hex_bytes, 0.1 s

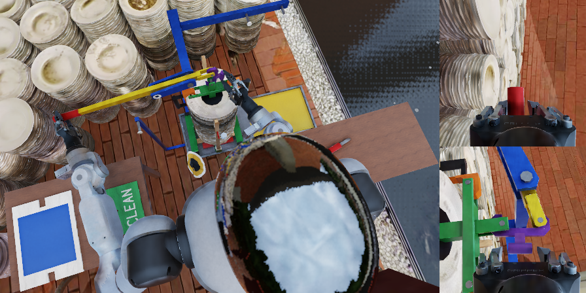R 14 819 462, -63 -4 77, 12 -99 5, 59. L -594 852 324, -55 16 82, -15 -98 9, 34. Camera 1474, 0 97 23, 100 0 0

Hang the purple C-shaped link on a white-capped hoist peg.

7FD7FC8258008008006C9800800800800800800AE0
